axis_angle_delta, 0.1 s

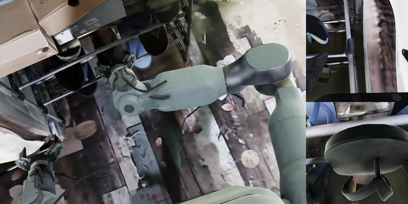R 587 64 312, 73 7 -68, -10 100 0, 91. L 376 360 321, 71 8 -70, -11 99 0, 101. Camera 159 53 1339, 22 -7 -97, -31 -95 0

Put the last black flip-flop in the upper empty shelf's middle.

right position: 0.6 0.3 -0.2; rotation: 0.00 0.98 0.22 0.1; gripper: 5.0
left position: 0.0 0.0 0.0; gripper: 10.1
